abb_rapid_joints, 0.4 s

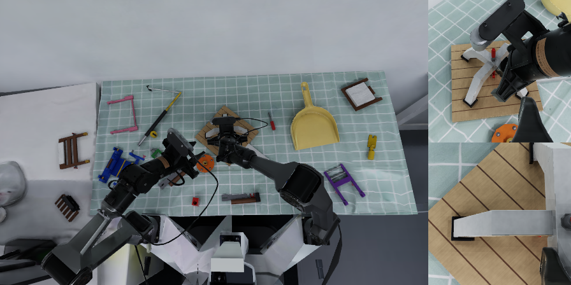R joints 53 113 -75 -39 41 76, 336 6 75, 50 4 -87, 8 -100 0, 16. L joints -34 57 -47 -19 36 24, 226 96 270, 51 -58 -64, -75 -66 0, 37. Camera 0 -11 1062, 30 6 -95, 1 -100 -6
T_ROB_R: MoveAbsJ [53.5,113.1,-75.1,-38.9,40.9,76.2], vmax, fine, tool0;
T_ROB_R: g_MoveTo 15.9;
T_ROB_L: MoveAbsJ [-33.8,57.2,-47.5,-19.1,36.5,24.1], vmax, fine, tool0;
T_ROB_L: g_MoveTo 37.3;

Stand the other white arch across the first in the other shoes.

T_ROB_R: MoveAbsJ [53.4,113.5,-74.7,-39.6,40.1,77.1], vmax, fine, tool0;
T_ROB_R: g_MoveTo 0.0;
T_ROB_L: g_MoveTo 37.4;
